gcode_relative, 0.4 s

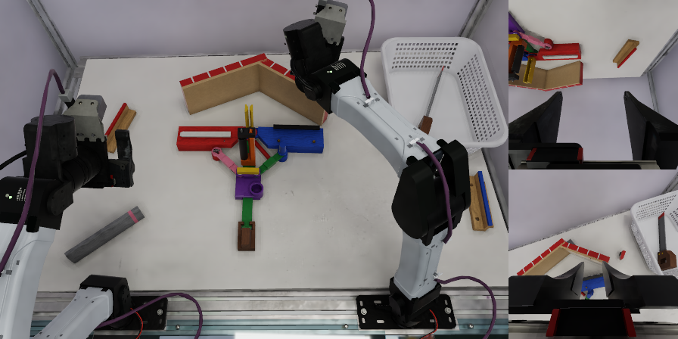R 487 -126 240, 88 -20 -44, -27 -96 -10, 38. L 227 284 252, 76 -7 -64, 9 100 0, 83. Camera -177 -14 929, 50 3 -87, 0 -100 -3

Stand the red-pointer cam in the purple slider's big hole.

T1 G91 G1 X22.6 Y-45.2 Z-19.5 A3.8 B8.0 C-6.4 S37.8
T2 G91 G1 X0.0 Y0.0 Z0.0 A0.0 B0.0 C0.0 S83.8
